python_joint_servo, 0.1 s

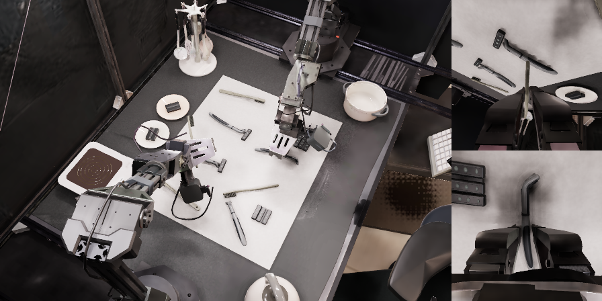R joints 10 24 11 -1 55 -85, -63 -53 16, 0 1 -100, -11 99 1, 11. L joints 17 -4 47 -1 5 154, 123 90 85, 19 -62 -77, 76 58 -28, 3. Camera -244 589 989, 27 -49 -83, -88 -48 0
right.servo_j([0.171, 0.413, 0.200, -0.021, 0.960, -1.489])
right.gripper.move(0.011)
left.servo_j([0.304, -0.063, 0.824, -0.019, 0.086, 2.691])
left.gripper.move(0.003)

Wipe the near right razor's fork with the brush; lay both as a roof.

right.servo_j([0.175, 0.351, 0.226, -0.032, 0.936, -1.487])
right.gripper.move(0.000)
left.servo_j([0.242, -0.056, 0.829, 0.310, 0.114, 2.450])
left.gripper.move(0.000)
